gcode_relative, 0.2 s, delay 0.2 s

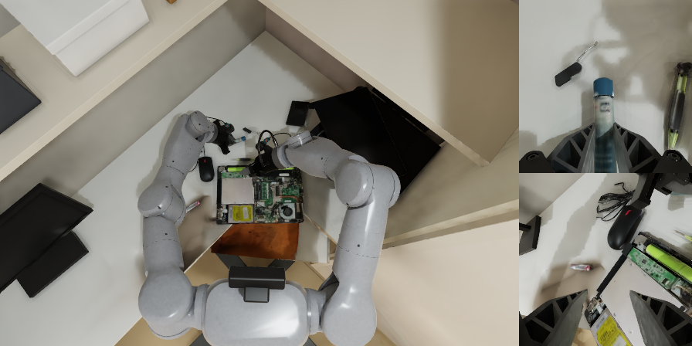R 423 58 153, -9 73 -68, 56 -52 -64, 37. L 586 118 33, 19 -49 -85, -93 -37 0, 14. Camera 67 0 1232, 31 1 -95, 4 -100 1

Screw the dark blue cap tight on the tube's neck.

T1 G91 G1 X0.2 Y-0.4 Z0.2 A0.1 B0.1 C-0.1 S37.2
T2 G91 G1 X0.2 Y-0.1 Z-3.3 A0.0 B0.0 C0.0 S0.0
